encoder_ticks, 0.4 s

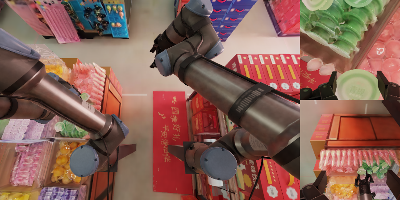R joints -59 -93 -114 -46 115 124, 470 3 476, -1 50 -87, -100 -1 0, 87. L joints -38 -124 -132 -15 90 -71, 374 520 141, 1 0 -100, 85 53 1, 61. Camera 74 -6 1017, 32 2 -95, 2 -100 -2
1377,985,754,1520,3360,3453,87,1616,642,548,1883,3071,1243,61

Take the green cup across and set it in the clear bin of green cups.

1377,985,754,1520,3360,3453,87,1748,578,493,1998,3074,1308,46
